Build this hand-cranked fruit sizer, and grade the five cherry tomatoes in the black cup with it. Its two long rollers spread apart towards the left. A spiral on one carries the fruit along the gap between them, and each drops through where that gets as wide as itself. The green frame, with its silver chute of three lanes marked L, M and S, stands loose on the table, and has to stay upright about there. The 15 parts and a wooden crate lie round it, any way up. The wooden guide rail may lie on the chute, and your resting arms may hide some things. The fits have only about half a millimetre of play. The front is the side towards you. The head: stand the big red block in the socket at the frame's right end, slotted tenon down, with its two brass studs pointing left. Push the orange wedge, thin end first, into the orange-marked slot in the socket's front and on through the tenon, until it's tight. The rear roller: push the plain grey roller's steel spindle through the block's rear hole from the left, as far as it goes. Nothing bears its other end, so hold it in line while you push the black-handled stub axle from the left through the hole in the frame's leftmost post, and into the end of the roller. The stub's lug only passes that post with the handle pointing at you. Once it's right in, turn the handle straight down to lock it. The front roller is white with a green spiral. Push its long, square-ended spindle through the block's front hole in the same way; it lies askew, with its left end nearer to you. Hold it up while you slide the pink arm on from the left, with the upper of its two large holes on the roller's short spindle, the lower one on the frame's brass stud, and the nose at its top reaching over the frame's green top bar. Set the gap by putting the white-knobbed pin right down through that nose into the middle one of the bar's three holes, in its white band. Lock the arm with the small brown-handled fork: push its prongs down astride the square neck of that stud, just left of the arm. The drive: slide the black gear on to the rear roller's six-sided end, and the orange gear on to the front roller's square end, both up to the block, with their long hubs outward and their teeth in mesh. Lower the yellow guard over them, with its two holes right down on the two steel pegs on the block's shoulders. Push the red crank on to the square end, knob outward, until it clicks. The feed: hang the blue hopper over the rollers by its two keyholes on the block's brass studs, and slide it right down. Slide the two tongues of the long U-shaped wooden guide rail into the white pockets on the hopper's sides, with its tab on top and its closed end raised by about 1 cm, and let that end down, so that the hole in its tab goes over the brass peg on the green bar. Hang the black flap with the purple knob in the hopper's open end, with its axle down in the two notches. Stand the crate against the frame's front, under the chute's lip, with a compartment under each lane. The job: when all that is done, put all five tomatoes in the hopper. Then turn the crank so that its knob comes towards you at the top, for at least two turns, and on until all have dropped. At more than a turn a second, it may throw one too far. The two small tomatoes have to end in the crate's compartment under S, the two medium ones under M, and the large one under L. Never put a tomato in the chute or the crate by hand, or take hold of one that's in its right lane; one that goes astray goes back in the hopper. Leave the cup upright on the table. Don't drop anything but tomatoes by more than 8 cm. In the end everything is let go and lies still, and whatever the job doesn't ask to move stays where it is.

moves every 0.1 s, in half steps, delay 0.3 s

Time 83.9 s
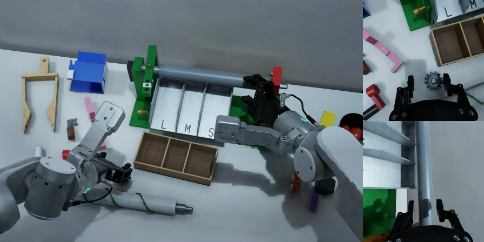C560 R531728397461545581504413550037e589683272 L464749364527580553590500456050e384675284

L502508502
L502512502496502503500
L502516498
L504514497496502503500
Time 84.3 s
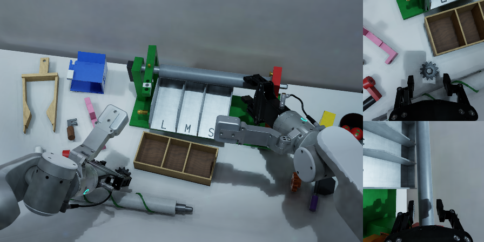C560 R531728397461545581504413550037e589683272 L464750360526585546588499453050e384674285

L502516500496500501500
L500510500
L500506500
L500500500
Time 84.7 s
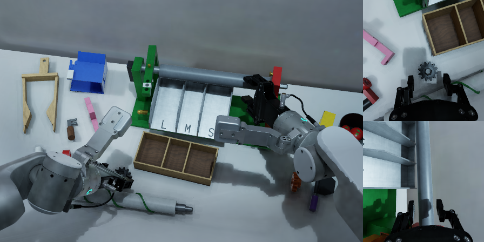C560 R531728397461545581504413550037e589683272 L465752360525586544588499453050e385674286

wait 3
L501512506
L503520510500500502500
L505524509
L505518509
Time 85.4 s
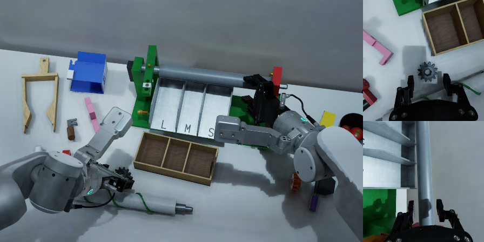C560 R531728397461545581504413550037e589683272 L465754360525586544588498453050e386675287

L503514508
L503514508
L505514507
L503514506
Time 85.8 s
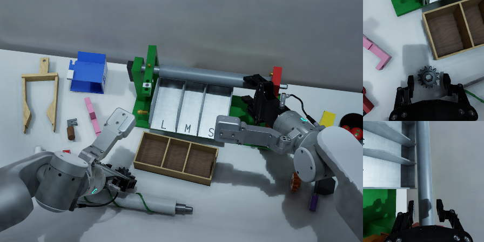C560 R531728397461545581504413550037e589683272 L466758362524587543588499453050e388677289

L503510506
L500506502498500500460
L500502502498500500460
L500500500500500500461
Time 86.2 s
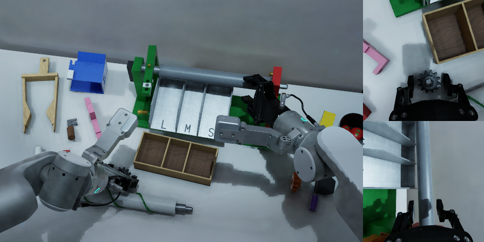C560 R531728397461545581504413550037e589683272 L467760363524587543588499453050e390677289

L500500500500500500462
L500500500500500500462
L500500500500500500462
R505464493496510513500 L503476493
